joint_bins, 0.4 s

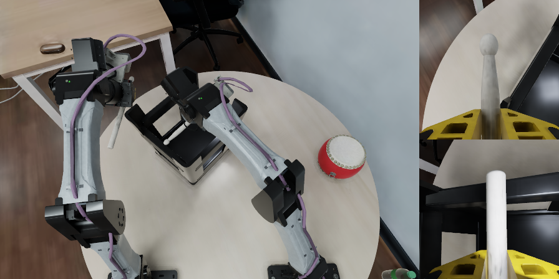R joints 39 128 137 -71 29 83, 449 33 237, 62 -12 -78, -64 -65 -41, 13. L joints 5 107 124 -70 7 12, 455 246 312, 60 -8 -80, -17 -99 -3, 13. Camera -34 17 889, 50 0 -87, -4 -100 -2

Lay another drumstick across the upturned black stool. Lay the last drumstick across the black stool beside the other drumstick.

128 125 120 134 126 127 0 128 128 129 128 129 128 11
